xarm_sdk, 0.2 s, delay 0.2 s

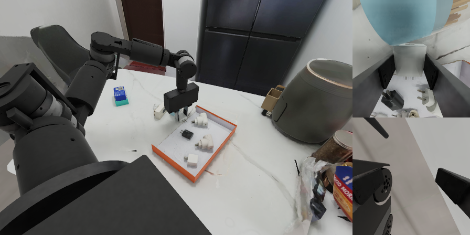R 259 -404 -429, 23 3 -97, 6 -100 -2, 86. L 518 490 18, 0 0 -100, 99 -12 0, 41. Base. Head 50 46. Camera 123 60 607, 45 53 -72, 76 -65 0
right.set_servo_cartesian([258.8, -404.3, -429.4, -179.0, -13.4, 3.2])
right.set_gripper_position(850)
left.set_servo_cartesian([518.1, 489.6, 18.0, -180.0, 0.2, 83.3])
left.set_gripper_position(404)
base.move(0.0, 0.0, 0.0)
head.move(50.0, 45.9)

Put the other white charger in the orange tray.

right.set_servo_cartesian([258.8, -404.3, -429.4, -179.1, -13.5, 3.3])
left.set_servo_cartesian([517.4, 491.1, 85.0, -179.8, -0.1, 83.6])
left.set_gripper_position(300)
